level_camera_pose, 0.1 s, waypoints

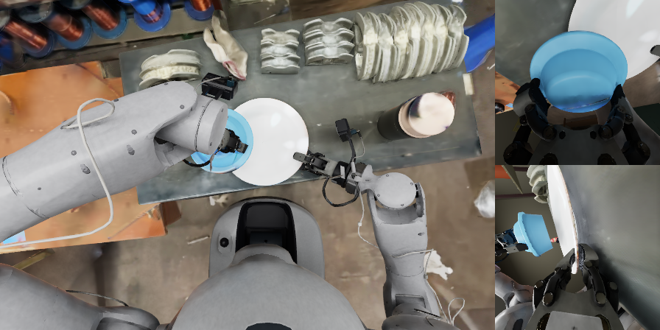R 80 693 31, -82 44 36, 41 90 -17, 5. L -112 591 65, 0 100 -1, 95 0 -31, 116. Camera 836, -8 100 1, 100 8 0
R520673258418544536541590483005 L472648266500600499595500469116

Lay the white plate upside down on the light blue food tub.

R520673258418545536541589482000 L468648266500600499596499473075
